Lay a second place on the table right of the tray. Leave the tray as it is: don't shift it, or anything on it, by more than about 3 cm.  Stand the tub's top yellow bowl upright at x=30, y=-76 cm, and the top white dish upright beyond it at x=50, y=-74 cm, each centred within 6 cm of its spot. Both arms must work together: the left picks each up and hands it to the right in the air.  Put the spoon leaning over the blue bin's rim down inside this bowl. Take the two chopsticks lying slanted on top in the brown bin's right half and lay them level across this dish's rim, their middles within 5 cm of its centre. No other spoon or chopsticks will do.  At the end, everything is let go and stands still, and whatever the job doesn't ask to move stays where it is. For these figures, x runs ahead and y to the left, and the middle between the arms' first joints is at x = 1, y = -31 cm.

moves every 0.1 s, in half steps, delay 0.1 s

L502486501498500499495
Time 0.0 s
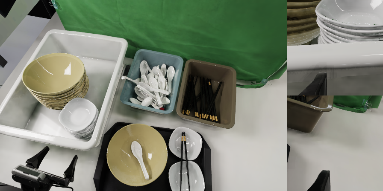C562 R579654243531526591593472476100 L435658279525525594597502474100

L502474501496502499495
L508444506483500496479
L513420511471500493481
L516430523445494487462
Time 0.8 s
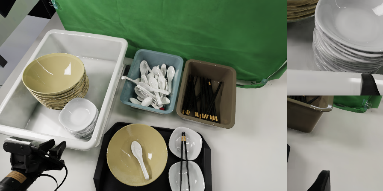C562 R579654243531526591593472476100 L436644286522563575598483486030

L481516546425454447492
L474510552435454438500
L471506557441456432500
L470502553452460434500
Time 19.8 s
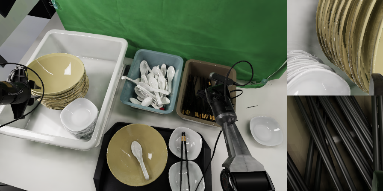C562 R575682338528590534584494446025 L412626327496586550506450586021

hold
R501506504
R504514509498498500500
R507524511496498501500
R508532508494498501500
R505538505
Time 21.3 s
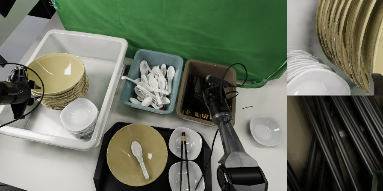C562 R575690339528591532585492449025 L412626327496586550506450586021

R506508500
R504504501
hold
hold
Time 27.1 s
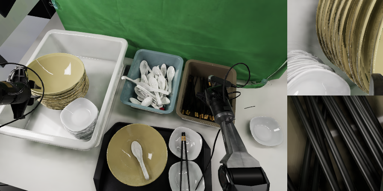C562 R576689338527591530584493447011 L412626327496586550506450586021

R498482507
R498482507
R498484507
R498488507
R499494504
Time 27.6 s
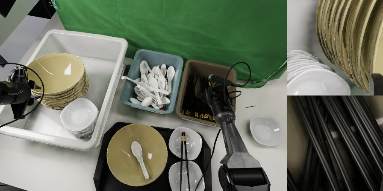C562 R576688339527591531585493447011 L412626327496586550506450586021

hold
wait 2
R498488499502500500500 L499510504496500501500
R498474499504500501500 L498518507492500500500
R496442493511500501500 L498534515488500501500
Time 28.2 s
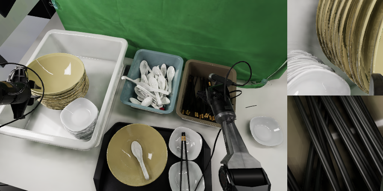C562 R576686339527591532585494447011 L412626327496587550506450587021

R495418489513500501500 L497546521484500500500
R514406476517512502500 L497546521487500499500
R534402464516522500500 L499540521492500500500
R578440443512548499500 L499530519
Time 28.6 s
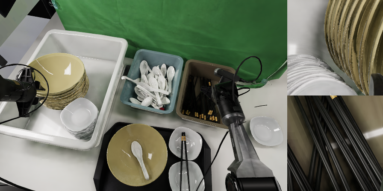C562 R576672337527588538584498445011 L411633330496590543506457590021

R619474426507568496500 L498528517
R645504411501584496500 L499520511
R653514403499590494500 L500512506
R648512402500590494500 L501508504500500500478
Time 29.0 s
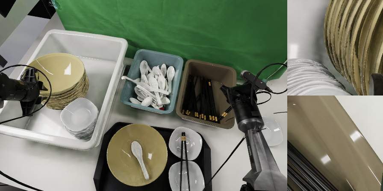C562 R593665326541586531559501419011 L411637331496590542506458590021

R645510403503586495500 L501506504500500500478
R632528411504576499500 L501506504500500500492
R619550416503568503500 L501504504
R578584441495550512500 L501502504
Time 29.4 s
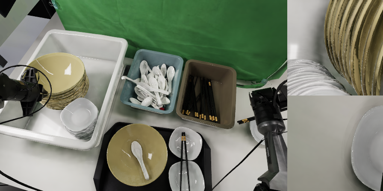C562 R614666312552584513517504402011 L411637332496590543506458590004

R542614462487532520500
R513618478487516522500 L500492502
R499608488490508519500 L500482502
R500576494495504512500 L501462504504500499497
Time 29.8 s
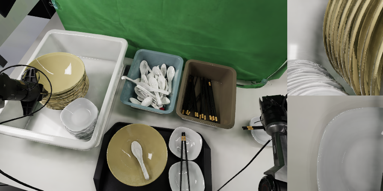C562 R621680305546589500499501400011 L411637332496590543506458590004

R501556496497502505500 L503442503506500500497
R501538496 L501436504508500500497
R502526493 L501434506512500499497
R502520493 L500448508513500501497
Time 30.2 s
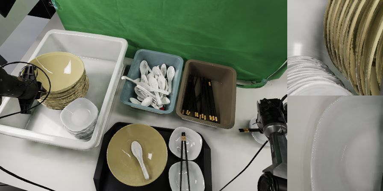C562 R621687305543590499498500400011 L411634332496591540506460591003

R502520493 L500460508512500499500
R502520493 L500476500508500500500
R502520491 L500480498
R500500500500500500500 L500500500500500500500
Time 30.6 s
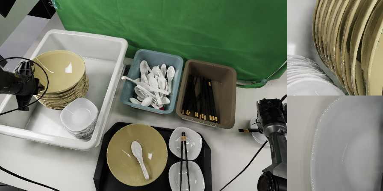C562 R621688305543591499498500400011 L411630333496590544506457590000

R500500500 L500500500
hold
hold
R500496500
